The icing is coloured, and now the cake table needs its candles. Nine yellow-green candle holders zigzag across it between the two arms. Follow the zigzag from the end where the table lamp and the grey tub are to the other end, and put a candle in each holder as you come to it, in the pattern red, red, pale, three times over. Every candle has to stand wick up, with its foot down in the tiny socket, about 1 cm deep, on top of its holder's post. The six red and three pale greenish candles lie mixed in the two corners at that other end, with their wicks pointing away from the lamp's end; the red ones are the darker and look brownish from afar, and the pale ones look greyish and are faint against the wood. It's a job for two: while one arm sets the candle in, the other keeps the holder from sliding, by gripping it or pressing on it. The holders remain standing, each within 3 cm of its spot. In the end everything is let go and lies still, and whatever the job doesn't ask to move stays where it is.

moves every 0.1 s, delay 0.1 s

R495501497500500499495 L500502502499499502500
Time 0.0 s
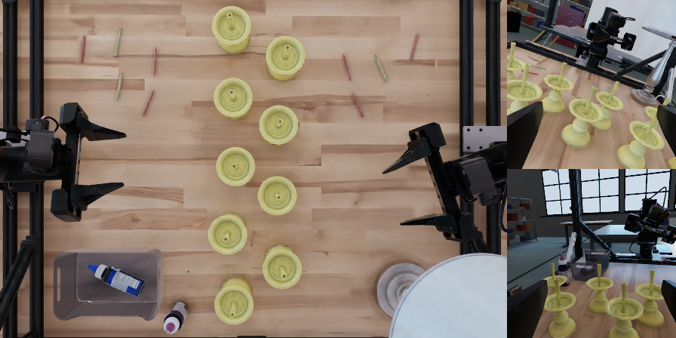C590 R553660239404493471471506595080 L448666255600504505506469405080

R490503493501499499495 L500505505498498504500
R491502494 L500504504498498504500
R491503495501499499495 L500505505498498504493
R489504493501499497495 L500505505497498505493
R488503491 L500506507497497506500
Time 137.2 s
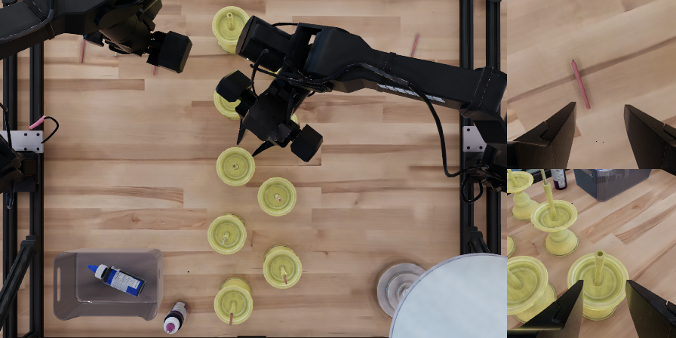C590 R496678259450560438423501563029 L451698306511599497593489466033

L497502503498491505500
L497502503498491505500
L498502501498495503500
L498502502498495502500
L498502503498493504500
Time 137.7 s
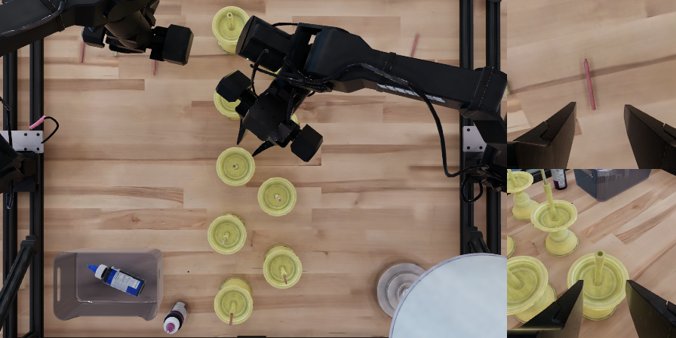C590 R496678259450560438423501563029 L450699307505600495597494478033

L497502503498491505500
L498501503499493503500
L498502502498494503500
L498502502498494503500
L499501501499496502500
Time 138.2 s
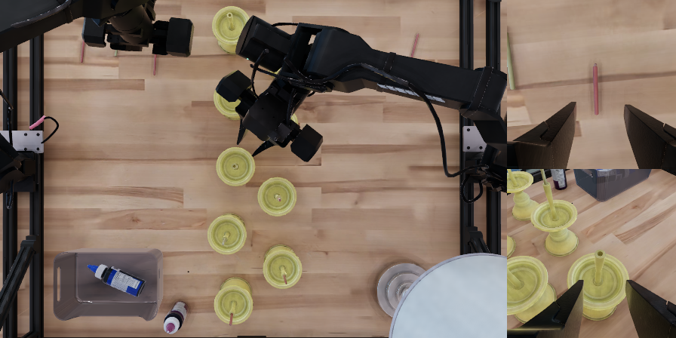C590 R496678259450560438423501563029 L449700308499600492599500490033

hold
hold
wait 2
R498502498 L500502500
R497502497 L500505499
R496505494500500500496 L500508499500500500493
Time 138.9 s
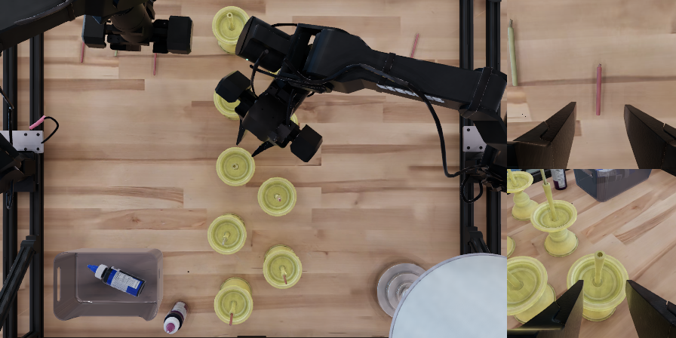C590 R495678259450560438422501563029 L448701308498600492600501493033

R496507493 L500510499500501501493
R495506493 L500510499500500501495
R496505494 L500509499500500500494
R496505494 L500508499500500500494
R497505495 L500508500
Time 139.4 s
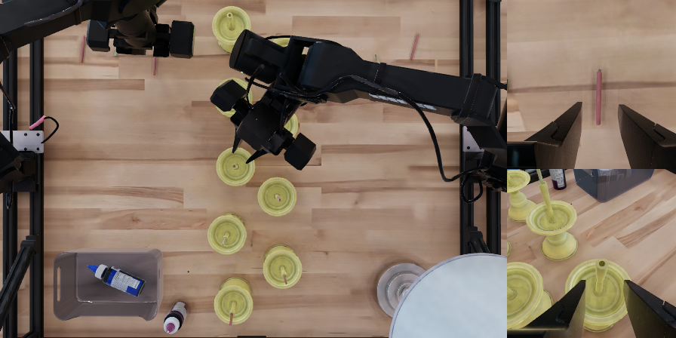C590 R493681256450560438422500563026 L449705308498600492600502492023

R498505496 L500507499
R498504496 L500505499
R497503497 L500505499
R498504497 L500505499
R498503497 L500505500
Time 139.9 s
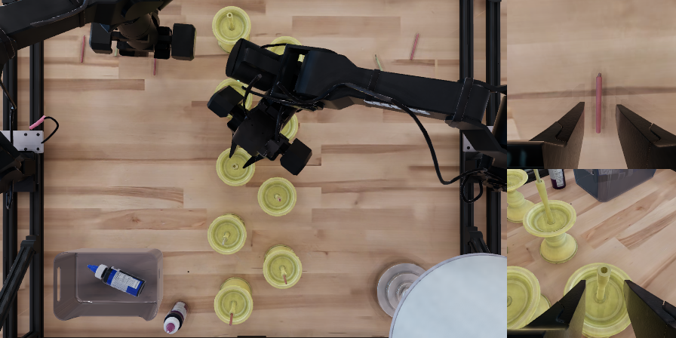C590 R492683254450560438422501563026 L449708308498600492600502492021

R498502498 L500504500
R498503498500500499495 L500504499
R498503498500500499495 L500504499
R498503497 L499505500
R499502497 L500504500
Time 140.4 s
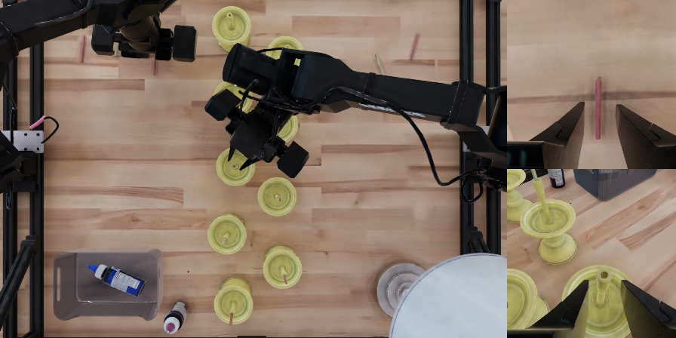C590 R491684252450560438422501563022 L449710308498600492600502492021

R498503498 L499504499
R498503497 L499505499
R498503498 L500504500
R499502498 L500503500
R499502499 L500502500
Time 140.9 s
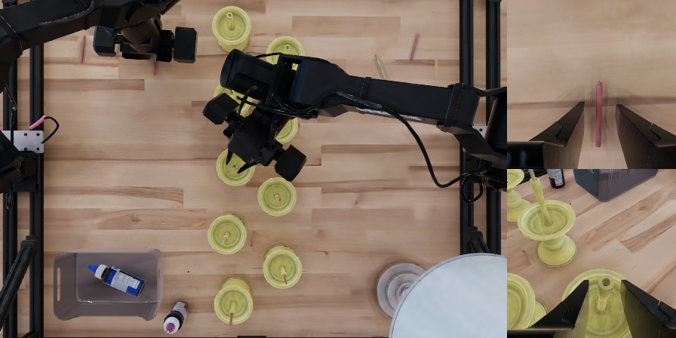C590 R490685251450560438422501563021 L449712308498600492600502492021

R499502499500500500493 L500502500499500500491
R500501499500500500493 L500501500500500500491
R500501500500500500487 L499501499500500500483
R500501500500500500490 L499502499500500500488
L498502499
